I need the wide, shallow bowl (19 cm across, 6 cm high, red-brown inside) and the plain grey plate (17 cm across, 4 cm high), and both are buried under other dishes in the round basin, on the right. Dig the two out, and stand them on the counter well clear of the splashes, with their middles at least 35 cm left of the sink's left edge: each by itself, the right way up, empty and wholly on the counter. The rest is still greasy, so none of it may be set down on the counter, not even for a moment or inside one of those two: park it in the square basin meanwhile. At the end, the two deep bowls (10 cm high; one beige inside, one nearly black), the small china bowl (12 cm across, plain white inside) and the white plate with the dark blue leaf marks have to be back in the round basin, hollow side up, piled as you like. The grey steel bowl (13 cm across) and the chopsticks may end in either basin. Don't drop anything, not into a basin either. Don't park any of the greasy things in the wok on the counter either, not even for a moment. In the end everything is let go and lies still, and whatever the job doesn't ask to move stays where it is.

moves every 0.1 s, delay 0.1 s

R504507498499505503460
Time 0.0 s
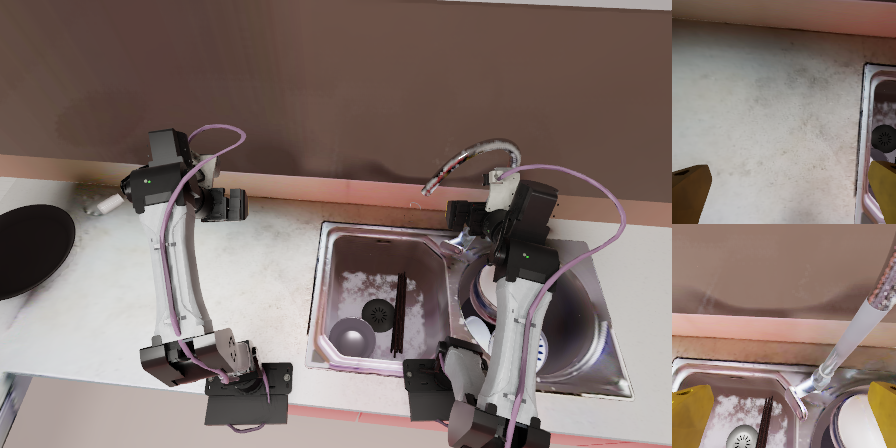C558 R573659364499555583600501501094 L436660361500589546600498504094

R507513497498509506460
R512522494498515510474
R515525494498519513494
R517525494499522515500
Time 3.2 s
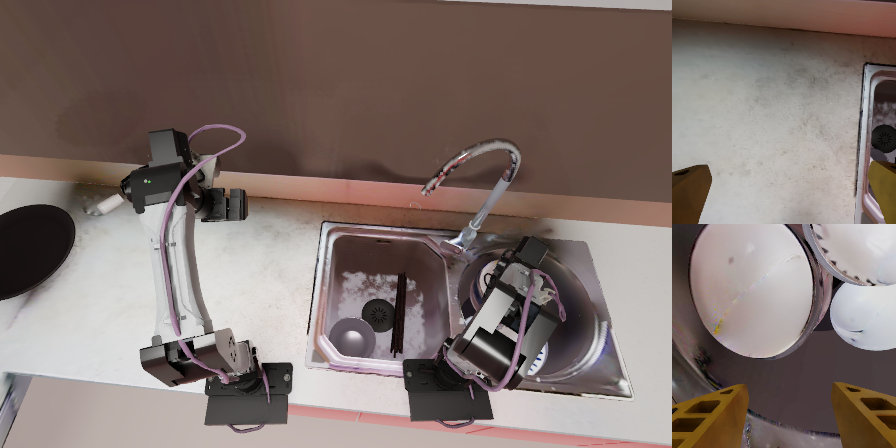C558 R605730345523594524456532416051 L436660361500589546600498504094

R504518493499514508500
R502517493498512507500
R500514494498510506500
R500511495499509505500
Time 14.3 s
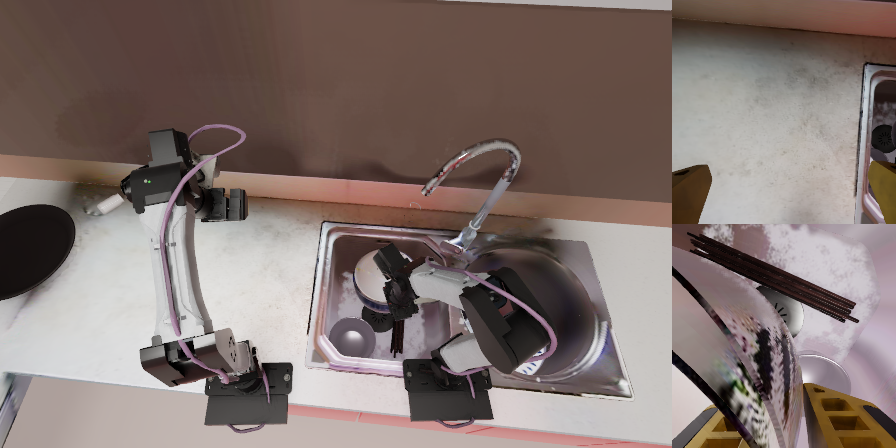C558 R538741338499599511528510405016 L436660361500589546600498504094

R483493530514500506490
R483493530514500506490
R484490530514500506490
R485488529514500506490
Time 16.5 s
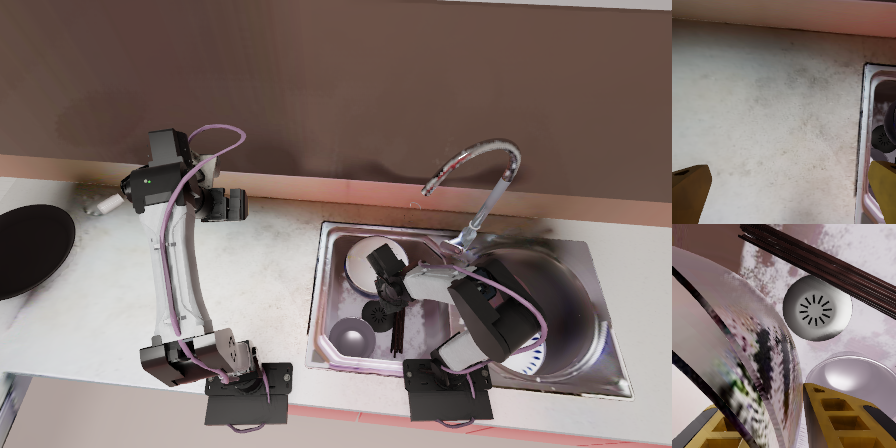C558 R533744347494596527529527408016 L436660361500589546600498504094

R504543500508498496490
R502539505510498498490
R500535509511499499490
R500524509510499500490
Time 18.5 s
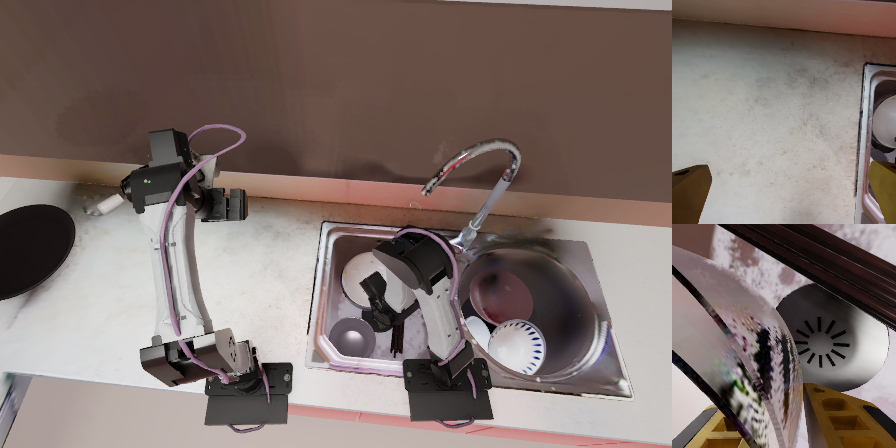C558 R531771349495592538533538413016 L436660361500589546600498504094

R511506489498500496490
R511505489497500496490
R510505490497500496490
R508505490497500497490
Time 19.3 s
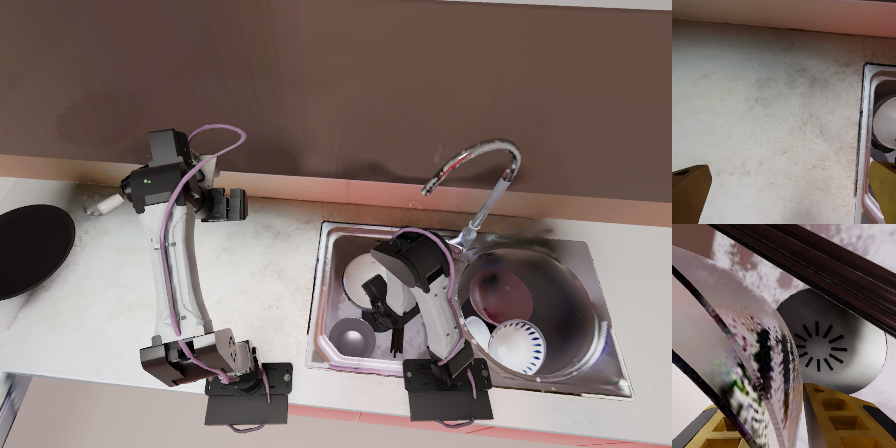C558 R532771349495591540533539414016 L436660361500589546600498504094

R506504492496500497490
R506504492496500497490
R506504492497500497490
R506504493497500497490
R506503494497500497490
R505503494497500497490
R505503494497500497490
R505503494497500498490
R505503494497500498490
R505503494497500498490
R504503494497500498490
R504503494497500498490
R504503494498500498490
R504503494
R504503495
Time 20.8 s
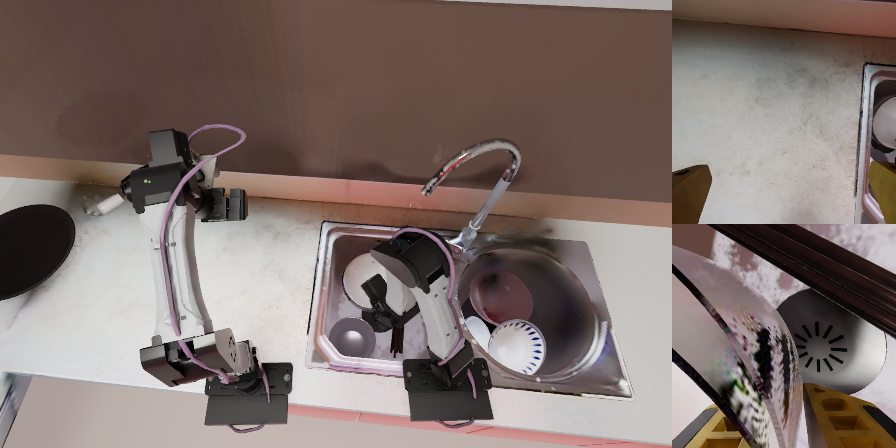C558 R532771349495592540533539414016 L436660361500589546600498504094

R503502497
R502502497
R502502497
R502502497
R502502497
R502502497
R502502497
R502502497
R502502497
R502502497
R502502497498500500526
R502502497498500499526
R500502497498500500521
R492500502501499505500
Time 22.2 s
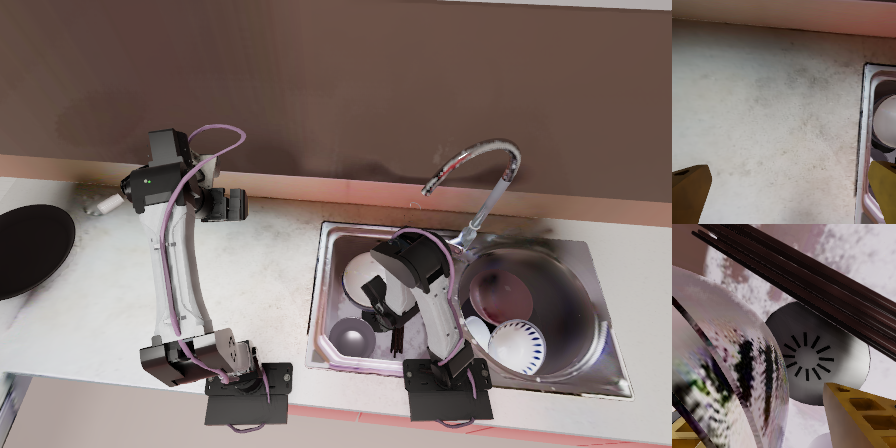C558 R535772348501592538535536413041 L436660361500589546600498504094

R490499502501499506500
R490499503501499506500
R490490499501499506500
R491480495500499505500
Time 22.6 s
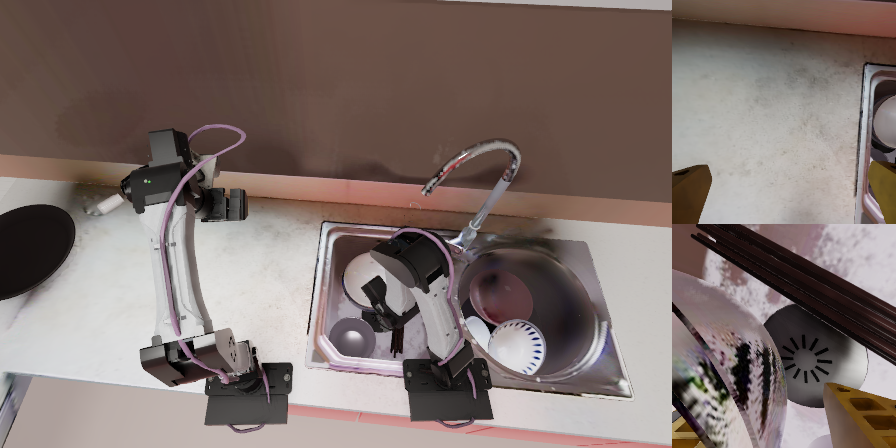C558 R535772347501592538535536413041 L436660361500589546600498504094

R493467489501499504500
R495459486501500503500
R503458484499501501500
R510460486497502499500
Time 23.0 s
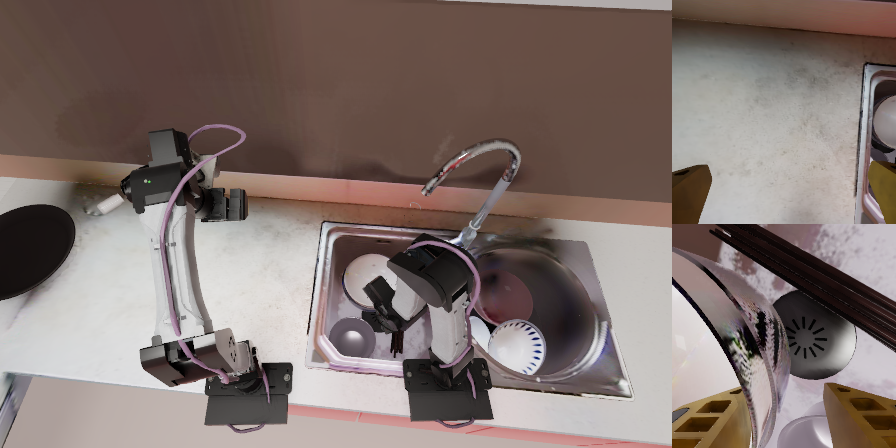C558 R534762344497592539535538414041 L436660361500589546600498504094

R521463487494502497500
R528465488492501496500
R536467488490500494500
R537465489489498494500
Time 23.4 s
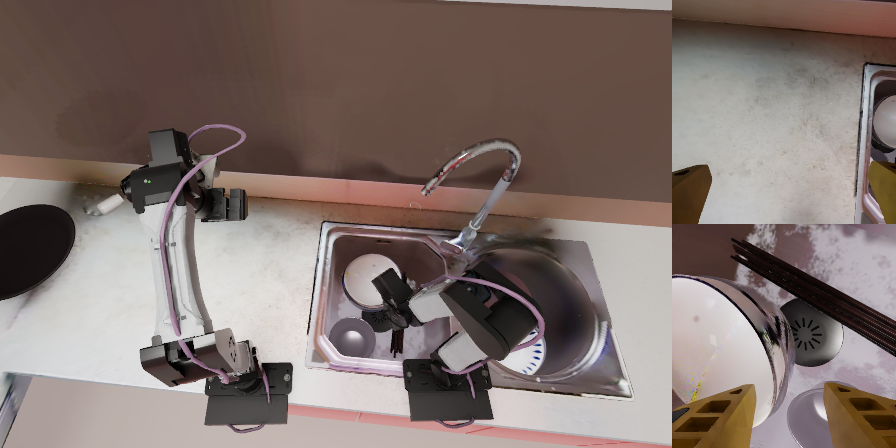C558 R540750342499593537532536412041 L436660361500589546600498504094

R541461492489496494500
R546459492488495494500
R545465491489494494500
R540471490489492495500
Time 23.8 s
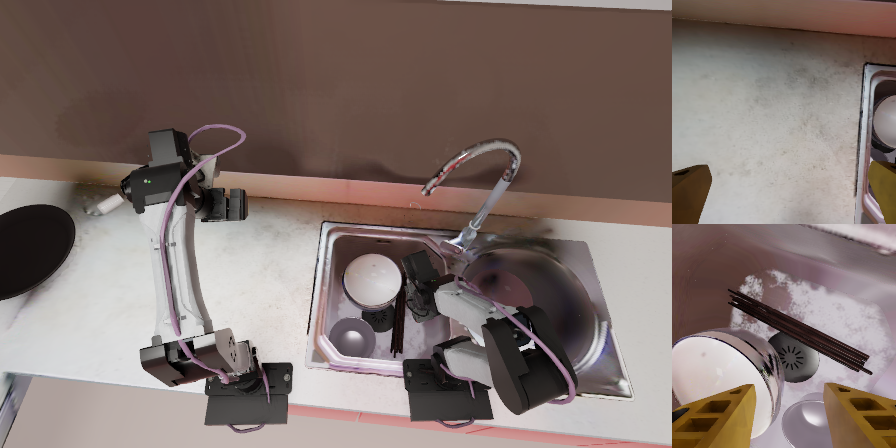C558 R556738342507596528528525407041 L436660361500589546600498504094

R534476491490491496500
R534479495493491497500
R536481500495491498500
R536484502497492498500
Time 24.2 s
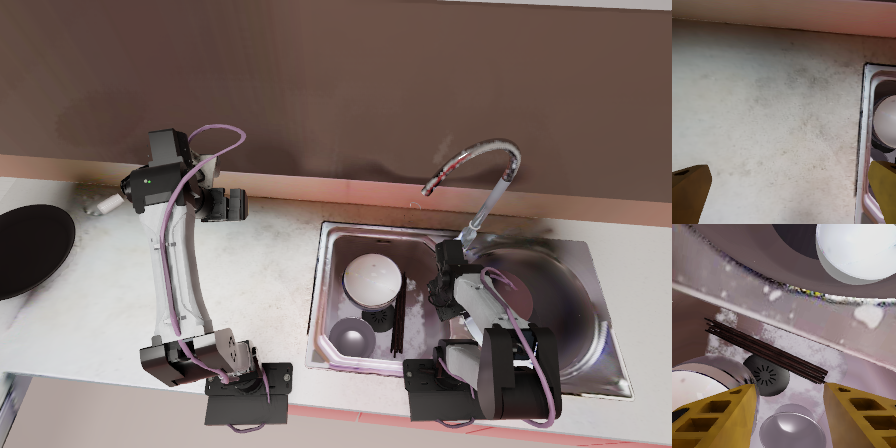C558 R569733337512598515529511405041 L436660361500589546600498504094

R537490504498491497500
R538495505499491497500
R541498506499492497500
R530495512503492497500
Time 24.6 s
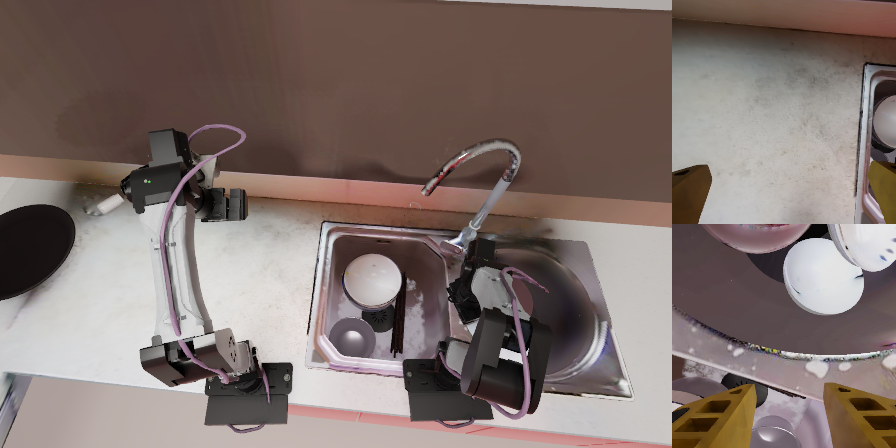C558 R582733333512599504530501405041 L436660361500589546600498504094

R533497516505491496500
R537501516505492495500
R546505514504494494500
R539502516505494493500
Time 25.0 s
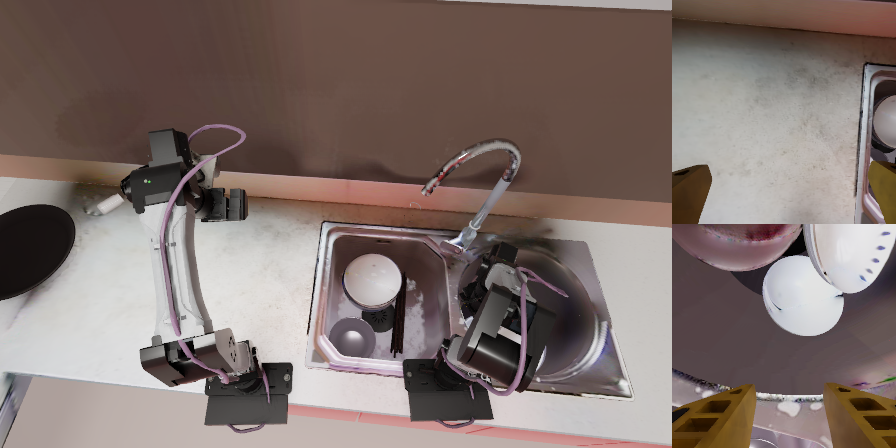C558 R590737331510599499532495406041 L436660361500589546600498504094

R541502517506493492500
R544504516506494491500
R546506514505495492500
R544505514505495491500
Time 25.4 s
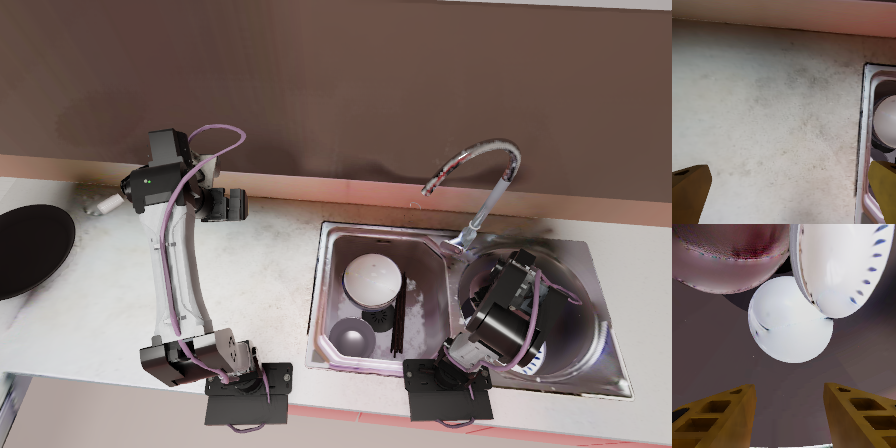C558 R598742330510599496535493406041 L436660361500589546600498504094

R535499517506495491500
R532497517506496491500
R530497516505497491500
R530498514505498492500
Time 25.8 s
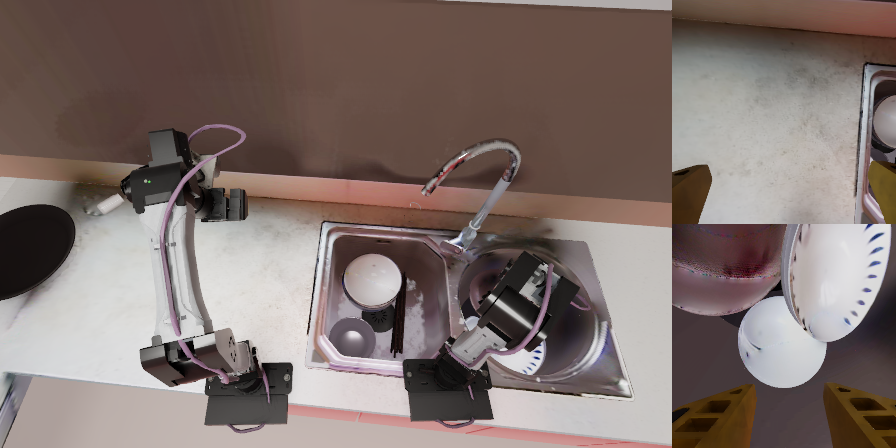C558 R604745330511599496537492408041 L436660361500589546600498504094

R528497513505498492500
R527496513505498492500
R526495513505498492500
R526496513504498492500
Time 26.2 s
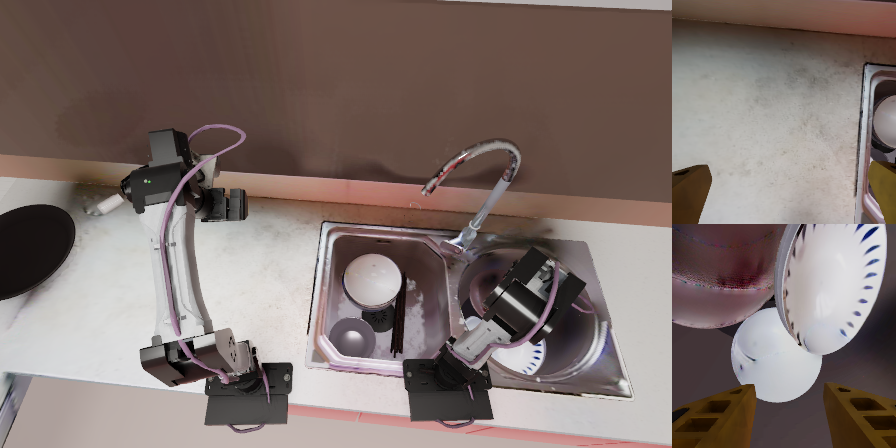C558 R608747330512599495538491408041 L436660361500589546600498504094

R526496513504498492500
R524495513504499493500
R522493513505499493500
R519492513505499493500
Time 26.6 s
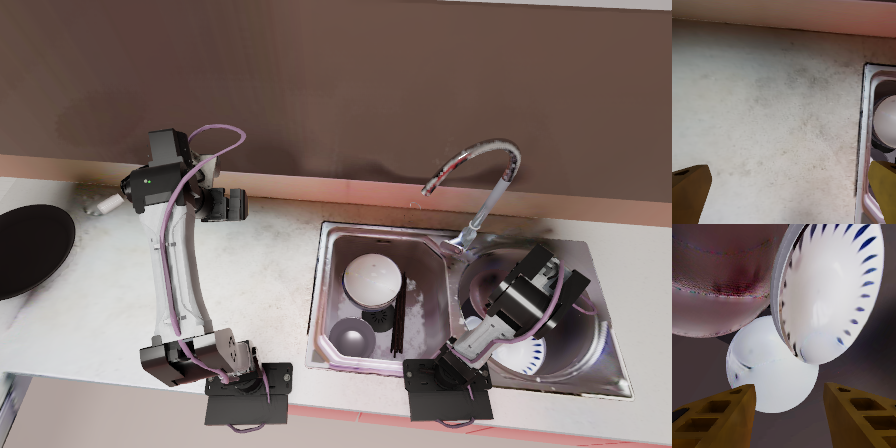C558 R610748329513599495539490408041 L436660361500589546600498504094

R517492513505499493500
R516492513505499493500
R516492512505500494500
R514492511505500494500
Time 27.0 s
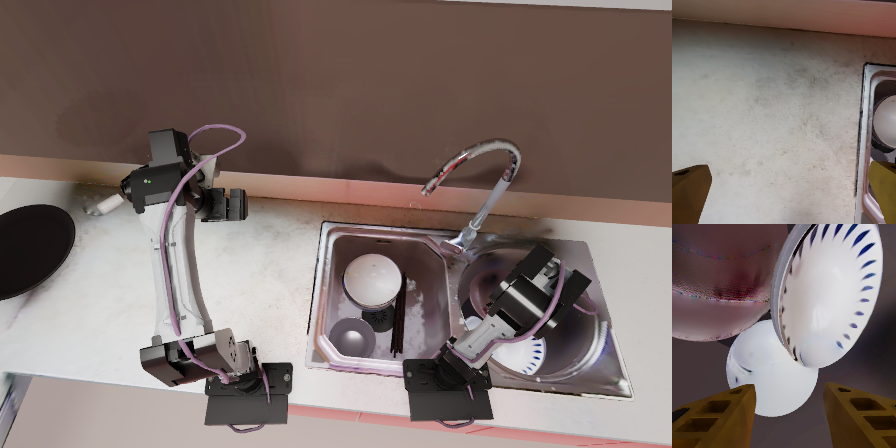C558 R611748330514599495539490409041 L436660361500589546600498504094

R511493509504500496500
R506495505502500497500
R504496502
R501498500
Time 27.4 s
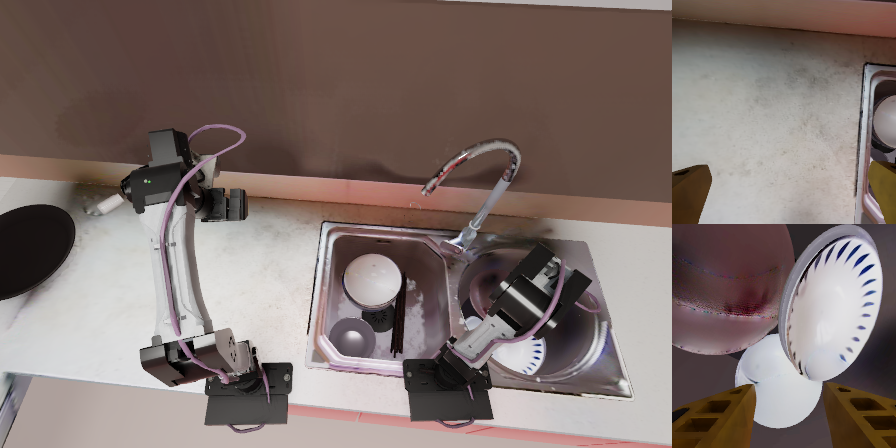C558 R614747332518598499539492408041 L436660361500589546600498504094

hold
hold
hold
hold
R497503497500496498477
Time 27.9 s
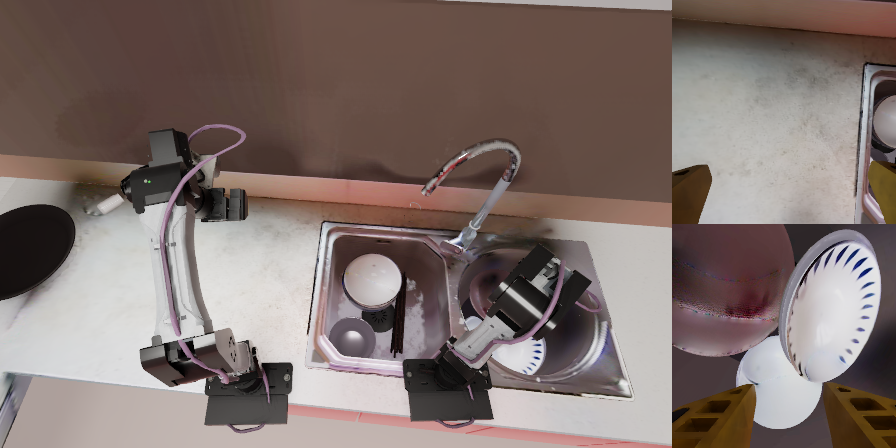C558 R614747333518598499539492408041 L436660361500589546600498504094

R495507496500491496477
R491513492499485494487
R489517491499481492500
R492521492499478490500
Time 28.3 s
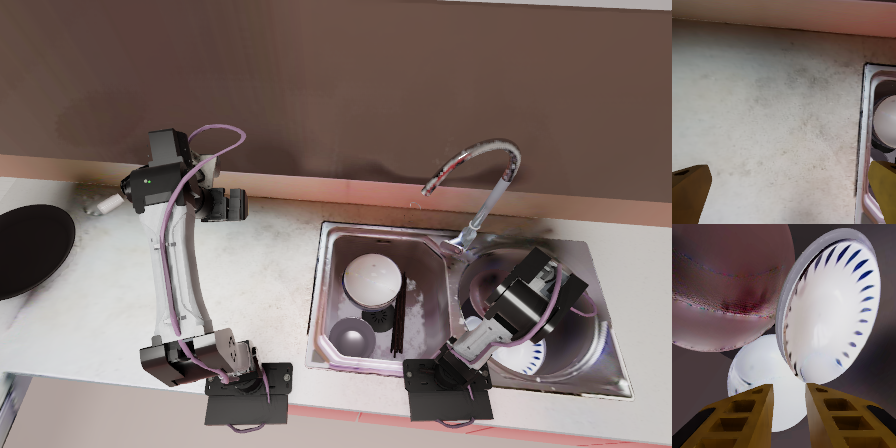C558 R612749330522598500546490412019 L436660361500589546600498504094

R496523496500477489500
R505524503501481490500
R509524506501487492500
R511521508502492494500
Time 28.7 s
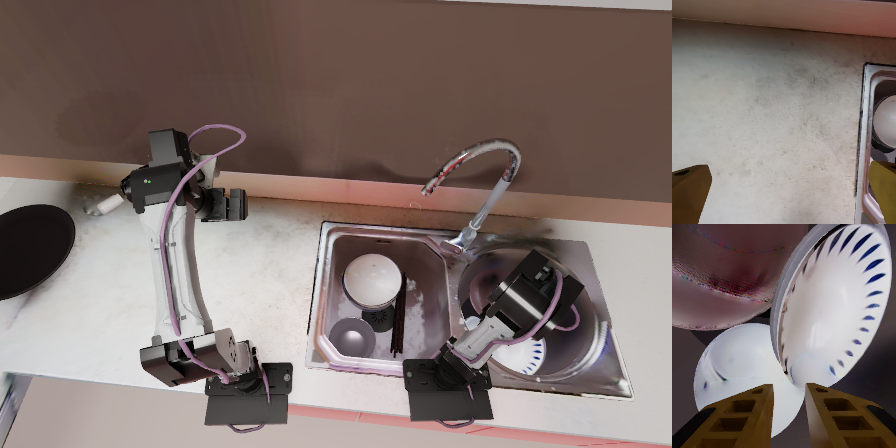C558 R610756327528596504561485422019 L436660361500589546600498504094

R510516506502495496500
R507514504502497497500
R504513502
R503513501
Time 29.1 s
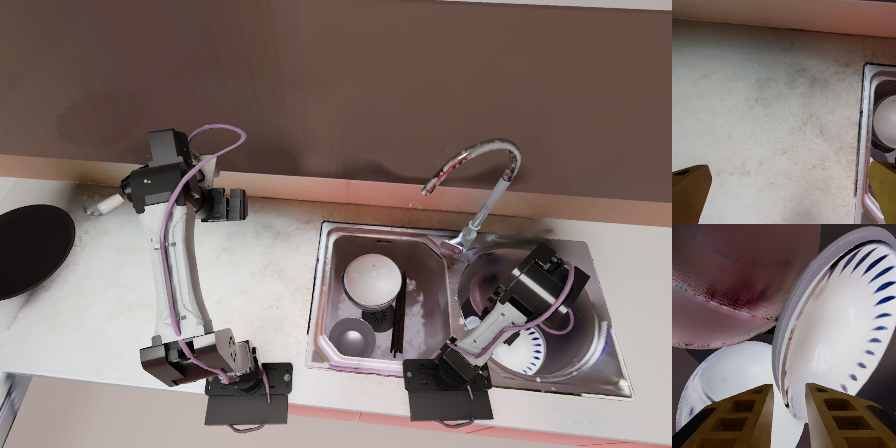C558 R613761329532595507564484425019 L436660361500589546600498504094

R502512500
R502512499
R502512500
R501509501
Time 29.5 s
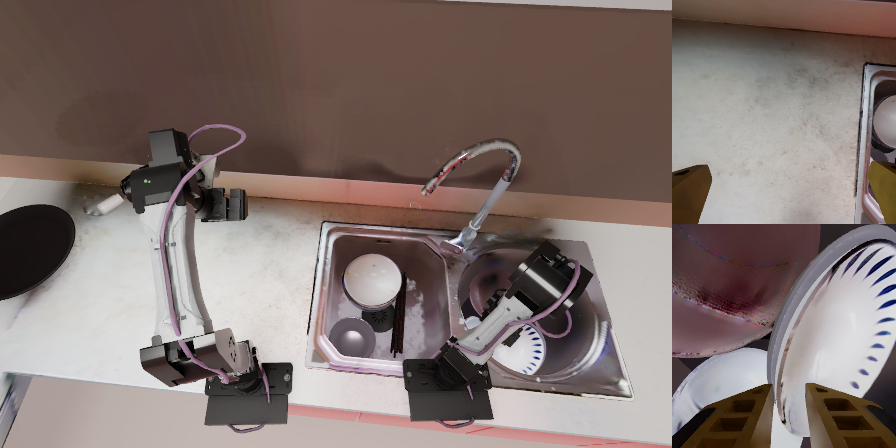C558 R614764328533594507564483425019 L436660361500589546600498504094

R500507501
R499505501
R498505501
R498505500
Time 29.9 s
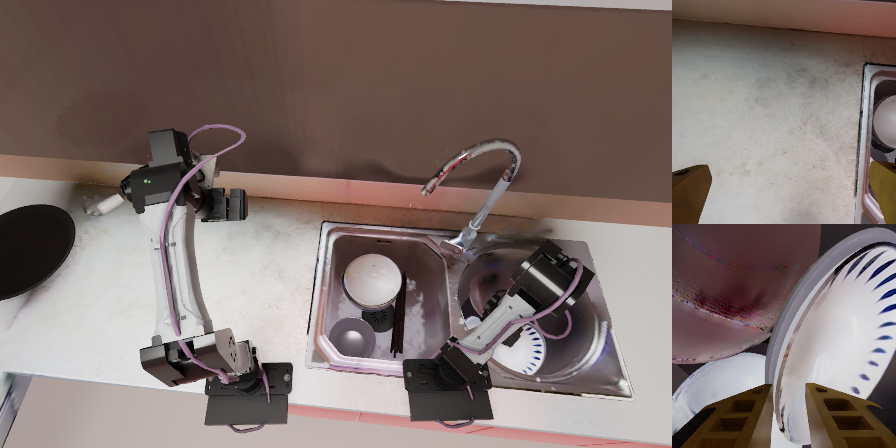C558 R615764329533594507564483425019 L436660361500589546600498504094

R497505500
R497504500
R497503500
R498502500
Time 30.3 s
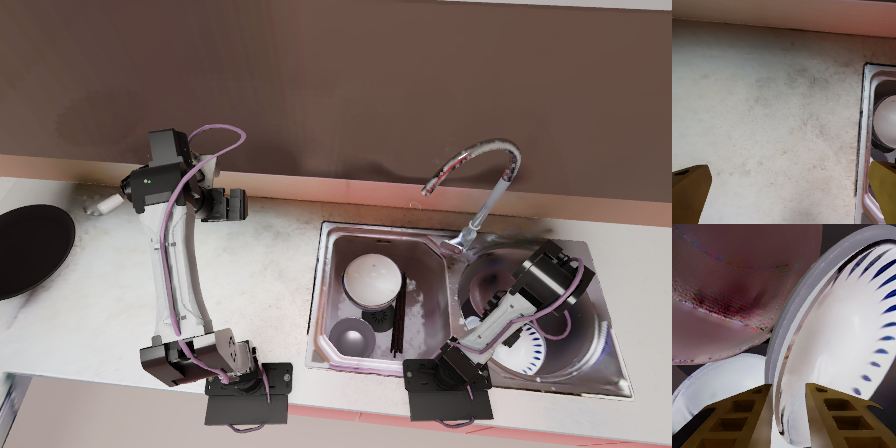C558 R615765329533594507564483425019 L436660361500589546600498504094

R498502500
hold
hold
hold
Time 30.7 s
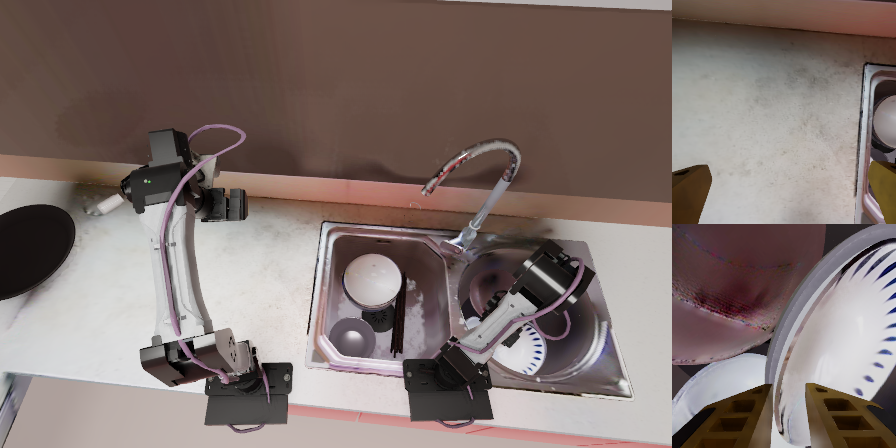C558 R615765329532594508565484425019 L436660361500589546600498504094

hold
R499500499499500501481
R499500499499500501481
R500500495497501499494
R501500495
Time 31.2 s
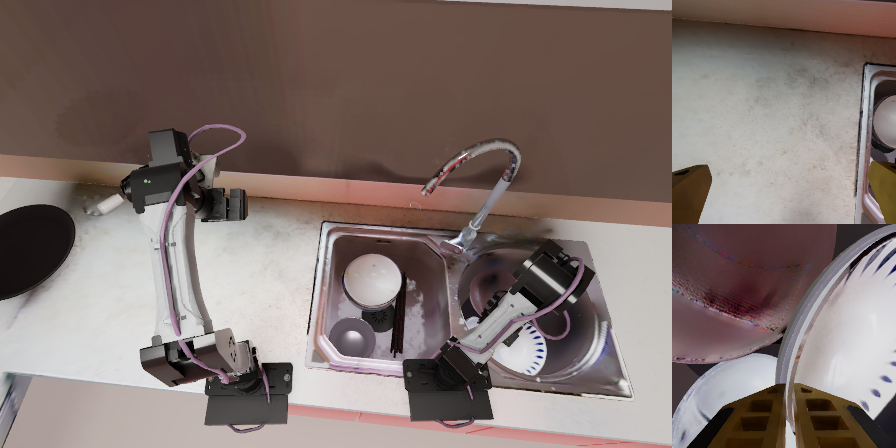C558 R614766330530595510566487426004 L436660361500589546600498504094

R501500495
R501500495
R501500495
R501500495
R501500495
R501500496
R501500496
R501500496
R501500496
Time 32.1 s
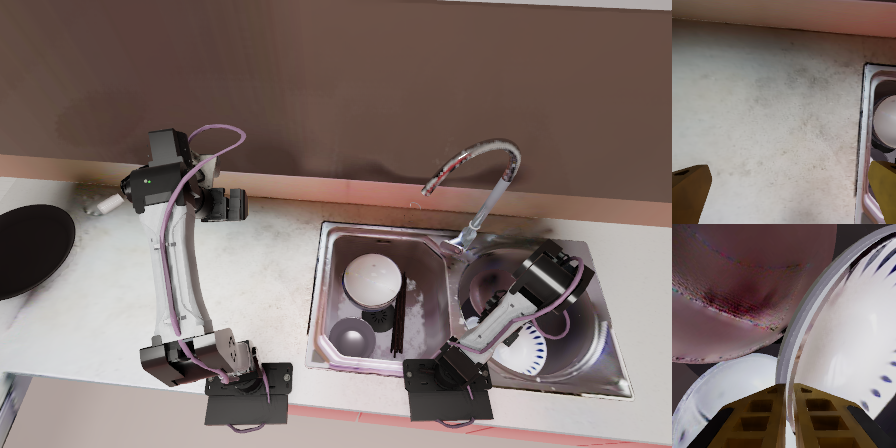C558 R614766330531595510566486426004 L436660361500589546600498504094

R501500496
R501500496
R501500496
R501500496
R501500496
R501500496
R500494498
R500488500
R501481501
R500477502
R499477503
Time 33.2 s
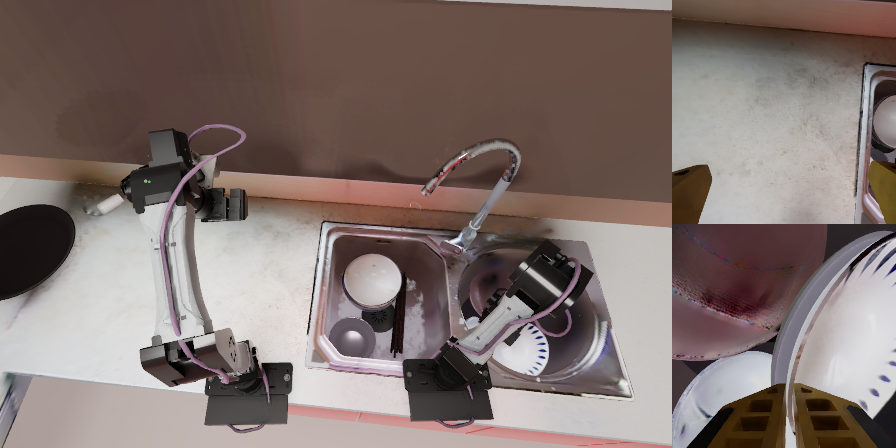C558 R614763329532594508565484426004 L436660361500589546600498504094

R499477504
R499477507501498501497
R498476510502497501497
R494470516501493501497
